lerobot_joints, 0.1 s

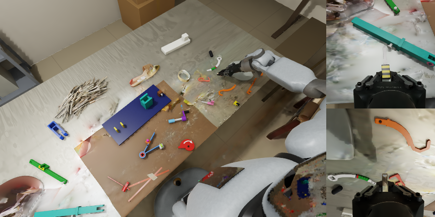R joints -51 20 -3 69 -137 22 35, 510 -554 59, 54 22 -81, -42 91 -3, 13. L joints 156 -45 -77 -109 -62 23 11, 183 561 58, 49 3 -87, 8 -100 2, 20. Camera 138 129 960, 36 -24 -90, -55 -83 0
{"right_j1.pos": -50.8, "right_j2.pos": 20.5, "right_j3.pos": -3.2, "right_j4.pos": 68.8, "right_j5.pos": -136.5, "right_j6.pos": 22.1, "right_j7.pos": 35.3, "right_grip.pos": 12, "left_j1.pos": 155.7, "left_j2.pos": -44.7, "left_j3.pos": -77.3, "left_j4.pos": -109.3, "left_j5.pos": -61.7, "left_j6.pos": 22.9, "left_j7.pos": 10.6, "left_grip.pos": 19}

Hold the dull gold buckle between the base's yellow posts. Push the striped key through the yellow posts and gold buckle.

{"right_j1.pos": -49.1, "right_j2.pos": 20.3, "right_j3.pos": -4.5, "right_j4.pos": 72.2, "right_j5.pos": -139.2, "right_j6.pos": 22.2, "right_j7.pos": 37.8, "right_grip.pos": 0, "left_j1.pos": 154.8, "left_j2.pos": -43.0, "left_j3.pos": -78.6, "left_j4.pos": -109.4, "left_j5.pos": -57.7, "left_j6.pos": 24.2, "left_j7.pos": 14.4, "left_grip.pos": 0}
